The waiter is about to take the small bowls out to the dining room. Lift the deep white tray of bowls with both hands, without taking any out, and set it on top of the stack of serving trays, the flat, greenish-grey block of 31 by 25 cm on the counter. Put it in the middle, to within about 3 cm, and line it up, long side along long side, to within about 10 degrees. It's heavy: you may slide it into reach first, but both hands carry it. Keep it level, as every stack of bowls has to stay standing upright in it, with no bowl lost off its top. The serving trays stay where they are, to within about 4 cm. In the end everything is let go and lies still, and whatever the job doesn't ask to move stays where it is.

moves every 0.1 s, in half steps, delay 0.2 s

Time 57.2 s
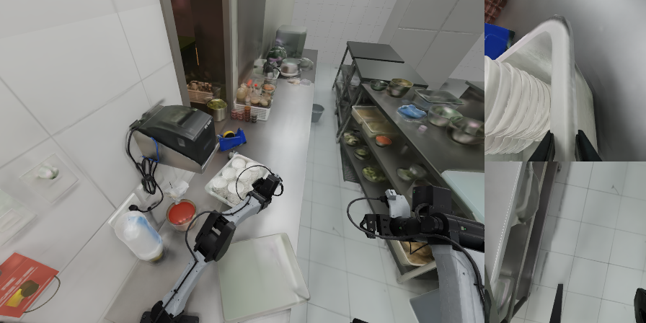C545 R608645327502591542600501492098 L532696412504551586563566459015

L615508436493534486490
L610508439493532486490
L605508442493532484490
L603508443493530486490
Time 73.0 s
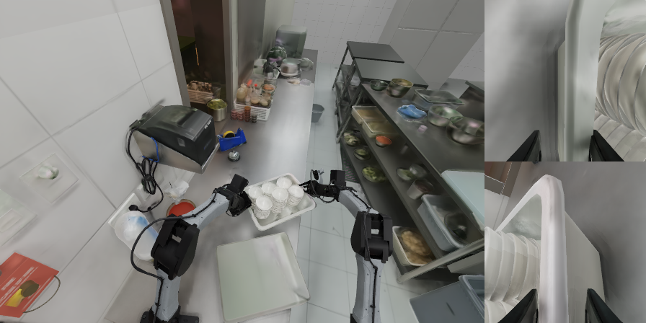C545 R576699408422547542559577523033 L503699380539585535578450537033

R497494514 L517504496
R499492514505502497500 L517502496
R499490512505502497500 L517500496
R499490512505502497467 L517500496502504498467
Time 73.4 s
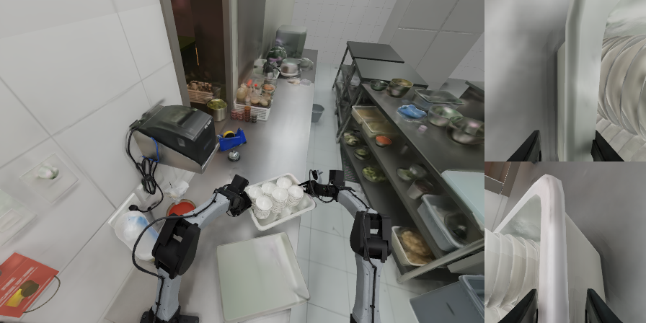C545 R576700408423547542560577523033 L503699381539585535578450537033

R499490512505502497467 L515500495502504498467
R504496511503502497486 L505508489498502502486
R506498512503504497487 L505508489496502501486
R506498512503504497487 L505508489496502501486
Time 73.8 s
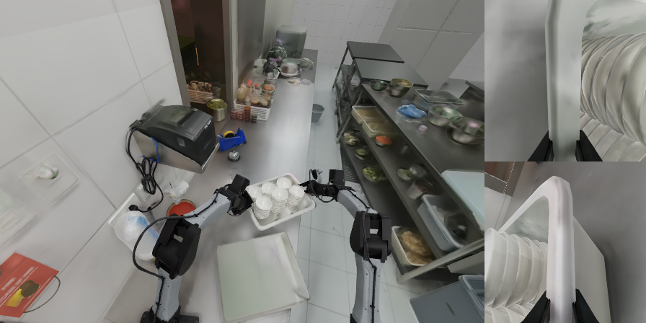C545 R575699408422546542559577525014 L505698381540584537578448535015

R504496509 L503508488
R504496509 L503508488
R504496509 L503508488
R504496509 L503508488
R504496509 L502508490
R504496509 L500508490
R504496509 L500508490
R504496509 L502508490
R500484508506500499490 L506492501502500498490
R496470507510498502490 L510476512508500494490
R496460509514496503490 L511468515512500492490
R495452511516496504490 L514460520514502491490
R495444511518496502490 L516454520515502489490
R495436513520496502490 L518446522515502489490
R495436511516496502490 L514444518512502490490
R498436508512498503490 L511442515510500492490
R499426506510498502490 L510432512510502494490
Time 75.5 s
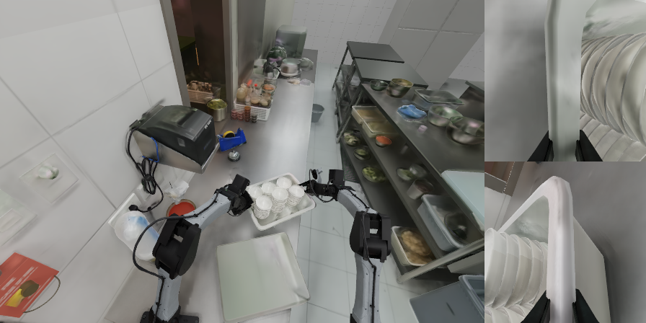C545 R575699408422547542559577525014 L505698381540584537578448535015

R502418502510500502490 L508422510507502495490
R506404501508502502490 L508406508507504495490
R511388498510504502490 L510394510508506494490
R515372497512506501490 L513382513510508492490
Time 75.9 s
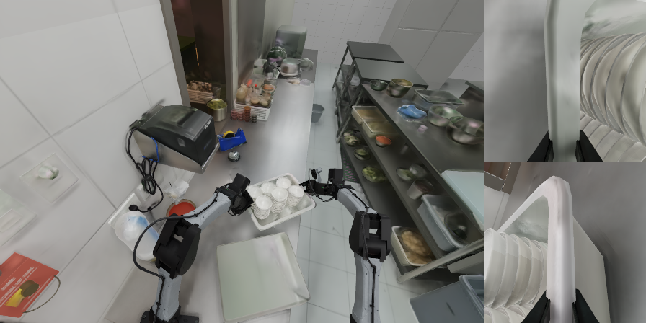C545 R575699408422548540559577522014 L504697381538586534579451537015

R521356497516508500490 L516374518514510491490
R522358501521508499490 L516382520517508487490
R520358504525506497490 L518392522522508486490
R518358510531506497490 L518400529526508483490
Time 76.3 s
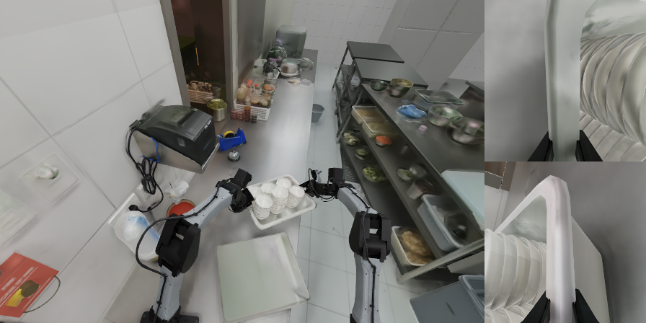C545 R574699405422551536559580515014 L504693379535590528581457539015

R518358512533504497490 L520402531528508484490
R517358514533504497490 L519402533528508484490
R517358514533504497490 L519402533528508484490
R523346509533508497490 L521390533528510484490
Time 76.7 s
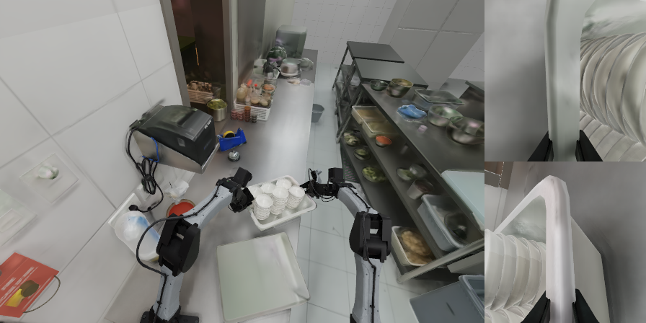C545 R574699405422551536559580514014 L504692378535590527581457540015

R521358509531506497490 L520400531526510485490
R520368502527508498490 L518402522522510486490
R515392497520506500490 L513418513515508489490
R512410492514506501490 L511426507508508490490
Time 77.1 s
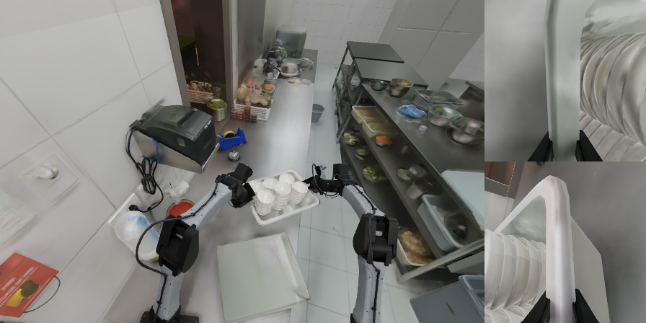C545 R577686406425550543561577517014 L506683382538587532581453533015

R510420490512504501490 L511434505506508491490
R514428491512506501490 L513444507507508489490
R513442495512504501490 L514458509507508489490
R515452497513504499490 L516470510505506489490
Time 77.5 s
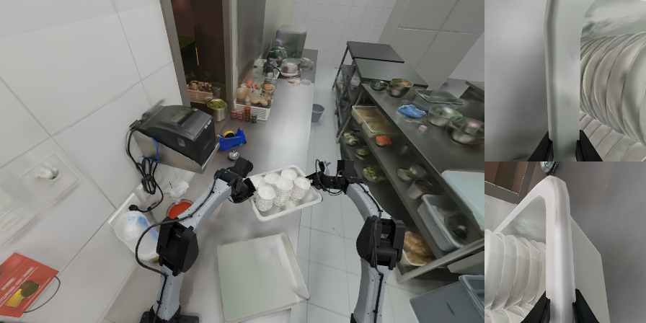C545 R577679404425549544561578517014 L506676382538587532582453532015

R515460499511502498490 L516476510505506489490
R513462499511502498490 L516480510505506489490
R513462499511502498490 L516480510505506489490
R512460501513502499490 L516478510507506489490
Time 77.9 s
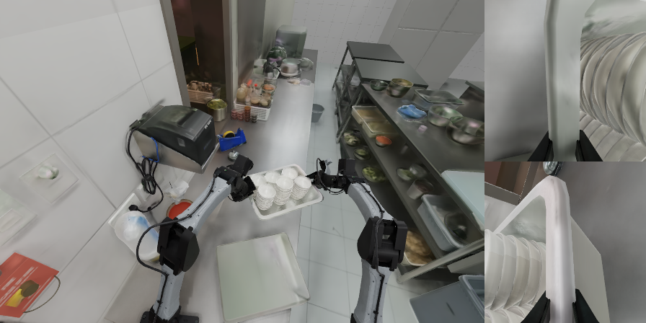C545 R578678404425549545561578517014 L506675382538587532583453531015

R512462501513502499490 L516480510507504489490
R510466500511502498490 L513480507505504489490
R506474501510500500490 L511486505504502491490
R500486502505498503490 L506490499501500494490
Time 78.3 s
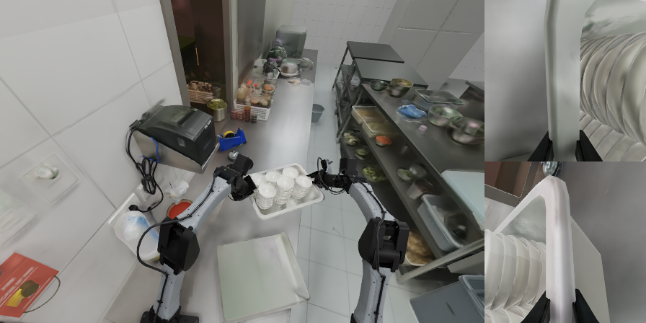C545 R579675404427549547562576517014 L507674383540586533582451529015

R496494501505496503490 L503492497
R493496503503496505490 L503494497
R494496501503496505490 L503494497
R494496501503496505490 L503494497
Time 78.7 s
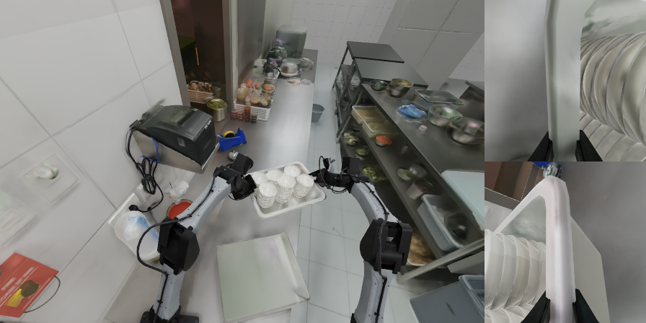C545 R580674404428549548563576518014 L507673383541585534582450527015

R496496501503496503490 L503494497
R494496501 L501494496
R494496501 L500496498
R494496501 L498496498
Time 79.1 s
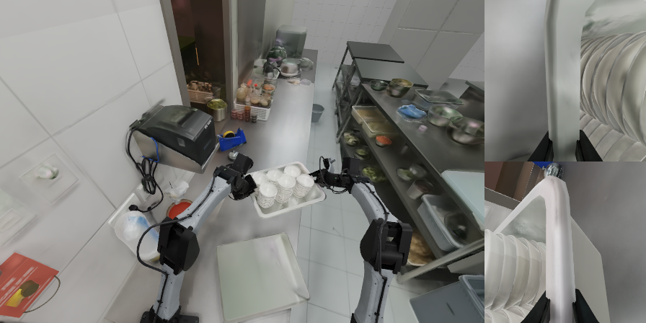C545 R580674404427548549563576518014 L508673383542584533582449527015

R492496500 L498496498
R492498500 L498496498
R491496496 L496494491
R488492489 L493492486
R482490471502500502490 L484490470498500500490
R478490452 L478490454
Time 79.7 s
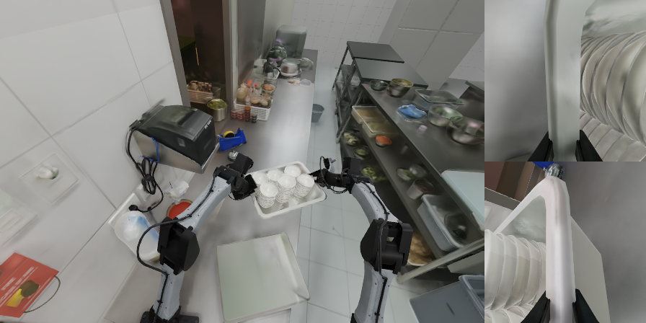C545 R580673404427548549562576519014 L508673383542584533581448527015

R473484430 L469490436498502500490
R471474422503504497490 L462486430
R478472442505504495490 L472488451506500501490
R480476442505506495490 L472494453508502502490
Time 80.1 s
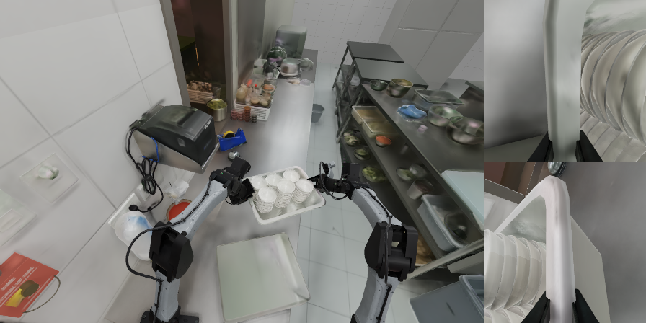C545 R576675394426547547560578517014 L504672373544585529581448528015

R481486440505506495490 L470504452507502504490
R480502436501508496490 L468516450503502505490
R477506429499508496490 L464516443501500506490
R475504431501508496490 L461516444503500507490
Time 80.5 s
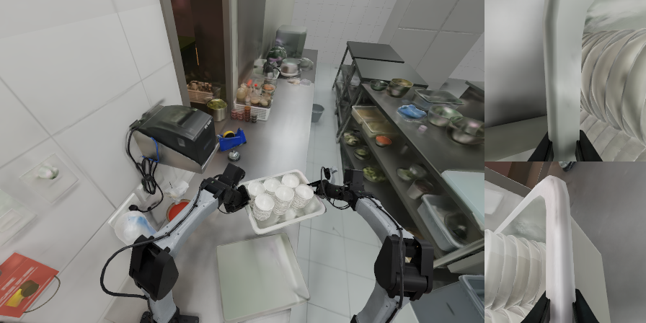C545 R573671383426546550561577518014 L501669363547583529580446525015

R478502436501508494490 L464516449505500507490
R478502434501508494490 L465518447505500507490
R478504434503508495490 L462520448505500507490
R479510438501508494490 L465524453505500507490
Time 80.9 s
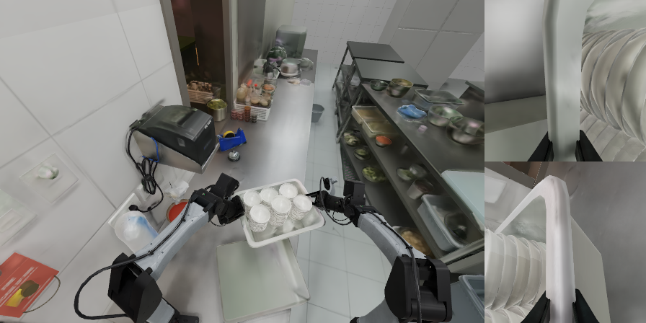C545 R569671371427546551561577517014 L496669352548583528581446524015

R480514436499510494490 L464526451502500509490
R480514436499510494490 L462526450504500509490
R483516441499510496490 L463528455502500511490
R479518438499510496490 L460530450502500511490
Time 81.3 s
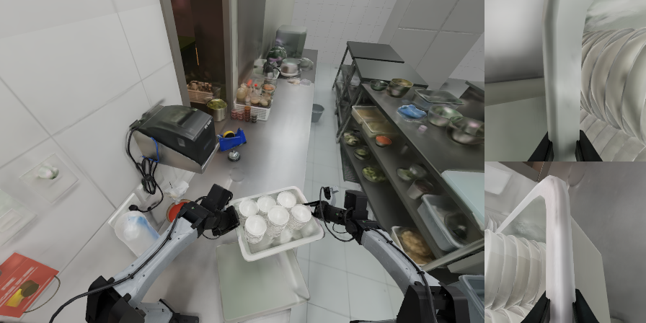C545 R565670358428545553561577517014 L492668341549582528581445521015

R480518436499510496490 L460530448502500511490
R482520443497510493490 L463532455501498513490
R481518438497510495490 L462530452501498513490
R481516438497512495490 L460528450501498513490
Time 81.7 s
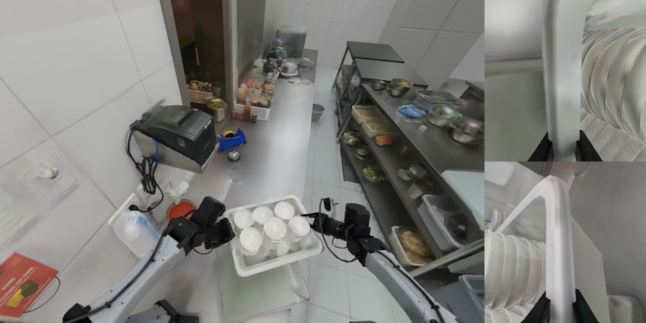C545 R560670346429545555562577517014 L487669330551582528580444519015

R484520443495512495490 L463532457499498514490
R483522441493512494490 L461534454499498514490
R481524438493512494490 L461536454498498516490
R489526457494512492490 L468538470498496516490
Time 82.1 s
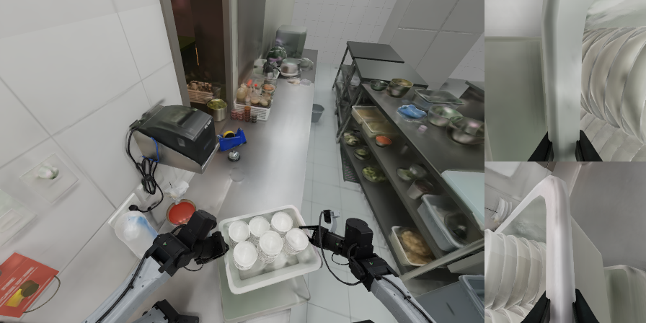C545 R556668334430543556562577518014 L483667319553580527580442516015

R490536461491512494490 L469546475498496518490
R493544466494512492490 L471554481500496516490
R497558477494512492490 L475568492500496516490
R500564490494512492490 L481572504502496517490
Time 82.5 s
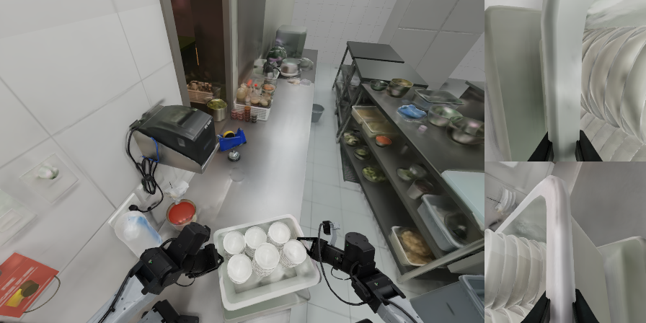C545 R553670324430544557562577517014 L479669310554580526580442515015

R506554508495510493490 L487562520504494517490
R509542516499510494490 L491552531508494518490
R510530519502510492490 L492540537511494517490
R510526521504510493490 L491538539513494517490
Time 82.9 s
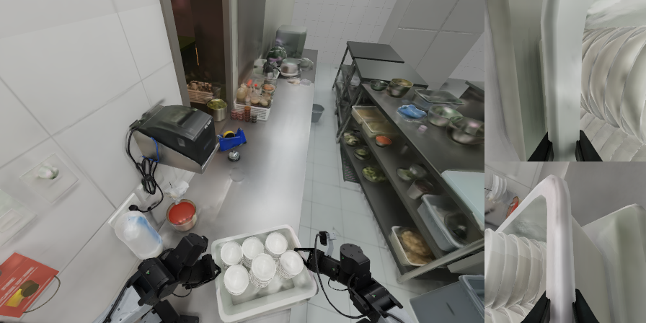C545 R551678320430546554561578514014 L478676306554582522580443518015

R510526521502510492490 L491538539513496517490
R510530519502510492490 L491540539513496517490
R510530519500510492490 L491540539513496517490
R511532517500510492490 L491540539512496519490
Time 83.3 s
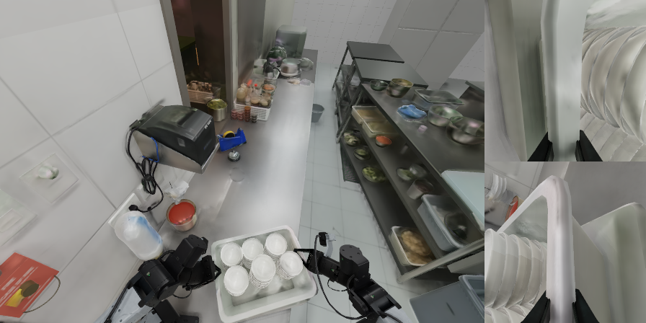C545 R551678320429545555561578515014 L477677306554581523579442518015

R511532517498512491523 L493538539510496519522
R511532517496512491523 L493536539510496519522
R511534515496510491518 L493536539510496519518
R514556509487510485500 L480548532506494526500
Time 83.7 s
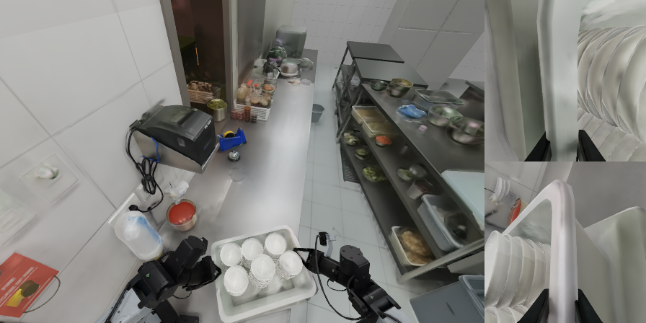C545 R551675321429540558559579518036 L479676306557578524577439516035

R515556507487508483500 L481546531506494526500
R514556501485506484500 L480540526505494524500
R514548493483504486500 L476524517501494521500
R515536487482502488500 L473514512500492520500
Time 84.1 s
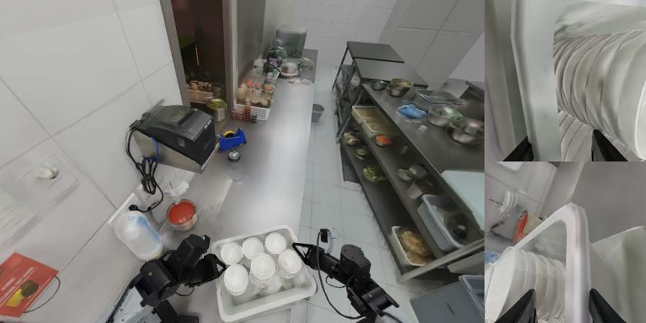C545 R551674324431539561560578519036 L480677308557578526578439514036

R522526486482502490500 L465504509498492520500
R529518488482500490500 L460488503498492518500
R541498493481500492500 L451468499500492516500
R543482491483498494500 L444460492498492516500
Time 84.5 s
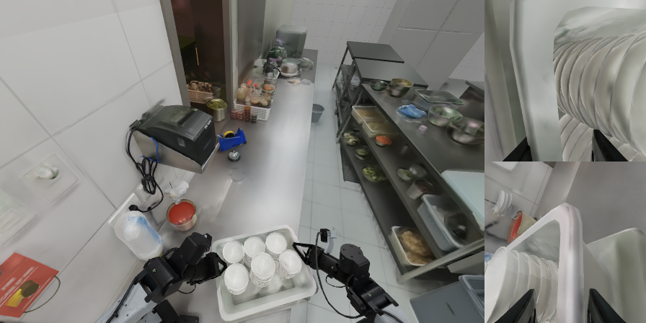C545 R553675324433541562563576517036 L480677310554580526580441513036

R542472487482494496500 L441444487497494514500
R539472480480492496500 L440436482495496513500
R534476477478490497500 L441448472490498516500
R526484475476490499500 L443466463484500517500
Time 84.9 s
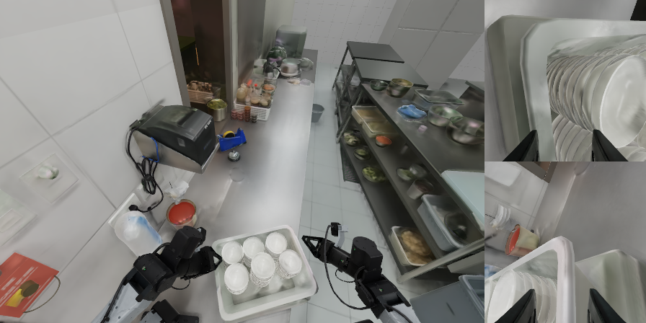C545 R562666328436540566564575517036 L475664313554577533579440512036

R513506470475488501500 L453496461480500518500
R501524467473490500500 L463516465480498518500
R493532468475490503500 L471528465480500518500
R492530472477494503500 L472526469482498516500
